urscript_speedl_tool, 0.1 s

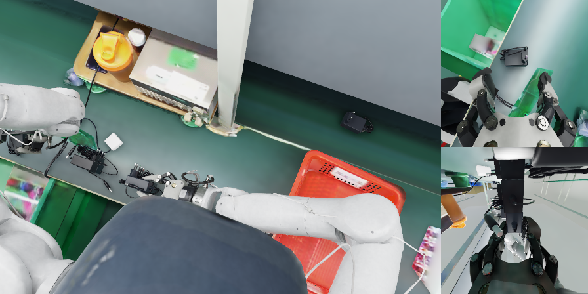R -201 884 62, -94 21 26, -27 0 -96, 30. L -550 936 206, -73 67 -8, -10 0 99, 86. Camera 1002, 0 98 18, 100 0 0

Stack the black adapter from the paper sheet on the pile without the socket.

speedl(in_tool([-0.011, 0.003, 0.002, 0.00, 0.00, 0.00]), a=5) # right
rq_move(255) # right
speedl(in_tool([0.000, 0.000, 0.000, 0.00, 0.00, 0.00]), a=5) # left
rq_move(73) # left
